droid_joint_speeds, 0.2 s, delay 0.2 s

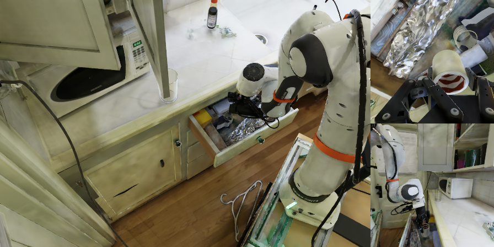R joints -9 13 -30 -151 -66 177 96, 362 -250 -68, 10 -28 -96, 93 37 -1, 54. Camera 166 532 1011, 28 -44 -85, -84 -54 0

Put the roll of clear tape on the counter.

[0.01, -0.97, 0.25, -0.29, 1.04, -0.75, -0.99, 0.83]
